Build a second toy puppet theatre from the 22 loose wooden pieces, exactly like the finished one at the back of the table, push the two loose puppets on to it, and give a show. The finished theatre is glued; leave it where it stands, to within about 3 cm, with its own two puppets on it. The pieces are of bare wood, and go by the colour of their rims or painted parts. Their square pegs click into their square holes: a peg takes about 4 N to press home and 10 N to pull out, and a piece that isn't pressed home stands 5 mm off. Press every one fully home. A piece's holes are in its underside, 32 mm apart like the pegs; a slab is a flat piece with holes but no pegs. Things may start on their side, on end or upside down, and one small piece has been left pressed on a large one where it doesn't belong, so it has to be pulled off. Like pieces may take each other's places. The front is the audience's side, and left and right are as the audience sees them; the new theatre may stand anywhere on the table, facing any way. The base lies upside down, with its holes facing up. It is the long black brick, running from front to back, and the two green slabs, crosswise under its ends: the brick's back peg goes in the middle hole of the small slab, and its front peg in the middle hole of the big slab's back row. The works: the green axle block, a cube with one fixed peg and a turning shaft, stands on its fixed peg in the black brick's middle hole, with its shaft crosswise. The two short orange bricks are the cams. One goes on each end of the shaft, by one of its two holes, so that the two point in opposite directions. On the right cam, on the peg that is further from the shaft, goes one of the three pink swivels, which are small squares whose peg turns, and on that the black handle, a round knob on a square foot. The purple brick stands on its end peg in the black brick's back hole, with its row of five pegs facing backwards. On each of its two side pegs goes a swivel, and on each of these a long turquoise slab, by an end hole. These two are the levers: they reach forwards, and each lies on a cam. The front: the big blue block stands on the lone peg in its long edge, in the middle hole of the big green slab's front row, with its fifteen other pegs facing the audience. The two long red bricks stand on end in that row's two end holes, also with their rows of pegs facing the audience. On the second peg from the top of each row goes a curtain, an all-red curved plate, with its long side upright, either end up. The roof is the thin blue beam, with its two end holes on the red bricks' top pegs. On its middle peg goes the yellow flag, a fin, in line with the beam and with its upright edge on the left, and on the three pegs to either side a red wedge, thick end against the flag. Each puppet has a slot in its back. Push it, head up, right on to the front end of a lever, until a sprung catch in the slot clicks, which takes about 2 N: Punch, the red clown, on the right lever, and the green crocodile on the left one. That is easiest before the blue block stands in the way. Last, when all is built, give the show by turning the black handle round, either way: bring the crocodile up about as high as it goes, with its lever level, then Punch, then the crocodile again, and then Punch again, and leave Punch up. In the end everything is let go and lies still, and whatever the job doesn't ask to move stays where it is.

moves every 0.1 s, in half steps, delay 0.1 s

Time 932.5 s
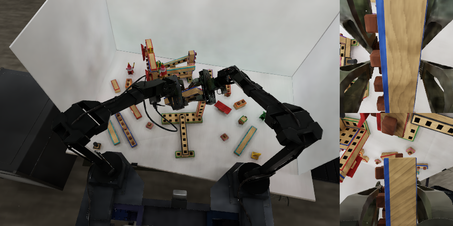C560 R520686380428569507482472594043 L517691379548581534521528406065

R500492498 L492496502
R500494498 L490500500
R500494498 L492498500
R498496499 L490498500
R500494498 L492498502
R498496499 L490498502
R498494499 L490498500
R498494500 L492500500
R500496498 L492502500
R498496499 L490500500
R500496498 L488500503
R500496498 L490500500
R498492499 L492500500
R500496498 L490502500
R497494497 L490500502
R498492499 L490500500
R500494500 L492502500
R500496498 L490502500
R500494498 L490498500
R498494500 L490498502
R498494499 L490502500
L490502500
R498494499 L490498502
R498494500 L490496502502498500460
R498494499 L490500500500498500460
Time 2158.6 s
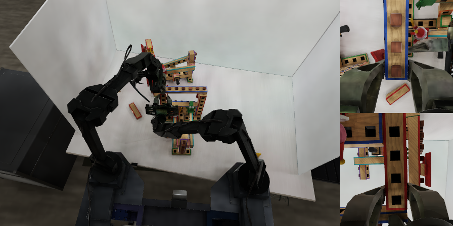C560 R492703392504524597600501496031 L493695392530595504499504400031

R500512500 L499512494
R502514500 L501510494499504504490
R502512500 L499512494499506504490
R502514500 L501510496499506504490
R502514500 L500512498499508504490
R502512500 L501512496499508504490
R502514500 L501518494497508507490
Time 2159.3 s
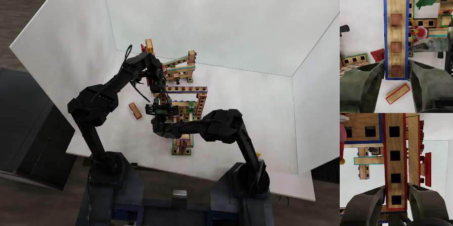C560 R492703392504524597600501496031 L493695392530595504499504400031

R500512500 L498522492497508507490
R502510501 L498526490496508507490
R502512500 L497530488496508507490
R502512500 L495532487494508508490
R502514500 L494532485494508508490
R500512498 L496520491497508505490
R500514498 L501506496500508502490
R502516500 L504496499504506499490
R502514500 L505492503504506499490
R500512498 L507492503506506499490
R502512500 L504494501504506499490
R502514500 L504494501504506499490
R502512500 L502496501504506501490
R502514500 L504496501504506499490
R500514498 L504492501504506499490
R502512500 L504494501504506499490
R502514500 L505492503506506499490
R502512500 L504492501504506499490
R502512500 L502492501504506499490
R502514500 L505494503504506499490
R502512500 L505492503506506499490
R502514500 L506494501504506499490
R502512500 L506492501504506499490
R500514498 L506492501504508499490
R500514498 L504492501504506499490
R502512500 L504494501504506499490
R500512500 L505494503504506499490
R500514500 L506494501504508499490
R500514500 L504494501504506499490
R500514500 L506492501504506499490
R500512500 L504494501504506499490
R502512500 L504494501504506499490
R500512500 L505492503506506499490
R502512500 L505494503504506499490
R502512500 L504488501504504499490
R500512500 L504484501502500500490
R500510500 L505478503
